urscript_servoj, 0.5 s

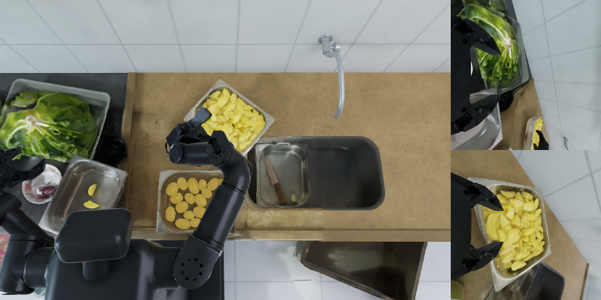R joints -92 -26 131 -99 -157 -52 -67, 533 -243 286, 38 -47 -80, -78 -62 0, 86. L joints 3 8 46 -130 -31 46 -91, 385 435 419, 76 -32 -57, -41 -91 -4, 103. Camera 89 -307 1548, 26 0 -96, 0 -100 0
servoj([-1.6109, -0.4476, 2.2909, -1.7206, -2.7402, -0.8990, -1.1649]) # right
rq_move(43) # right
servoj([0.0493, 0.1393, 0.8068, -2.2688, -0.5349, 0.7944, -1.5839]) # left
rq_move(0) # left

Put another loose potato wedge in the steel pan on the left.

servoj([-1.5840, -0.4335, 2.2896, -1.6943, -2.7416, -0.9040, -1.1525]) # right
rq_move(66) # right
